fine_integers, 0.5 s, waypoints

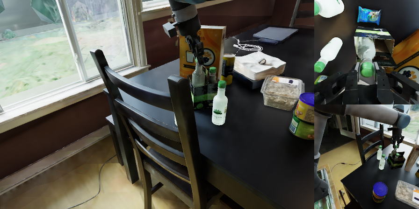R 687 -51 211, -8 -30 -95, 96 -29 1, 25. Camera 96 396 482, 77 -34 -53, -45 -89 -8
68656,-5076,21065,23518,17440,-3675,2453

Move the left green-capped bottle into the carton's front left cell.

68530,-5120,16250,23548,17492,-3791,1
